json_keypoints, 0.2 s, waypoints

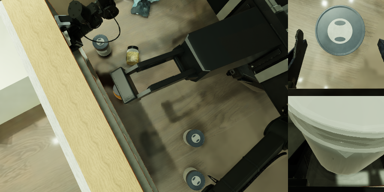R 527 -340 357, 93 -4 -37, -4 -100 -1, 86. L 259 475 144, 20 -52 -83, -93 -37 1, 101. Camera 382 118 1055, -8 -16 -98, -89 46 0
{"right": {"points": [416.1, -335.6, 401.3, 529.7, -286.8, 357.2, 524.9, -393.2, 355.8]}, "left": {"points": [234.9, 537.2, 243.3, 202.7, 452.7, 143.9, 314.9, 496.9, 143.2]}}

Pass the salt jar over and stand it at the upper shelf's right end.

{"right": {"points": [416.3, -337.1, 400.7, 529.7, -298.4, 355.7, 524.9, -387.4, 355.4]}, "left": {"points": [234.9, 537.3, 243.3, 202.5, 452.8, 144.0, 315.1, 497.1, 143.3]}}
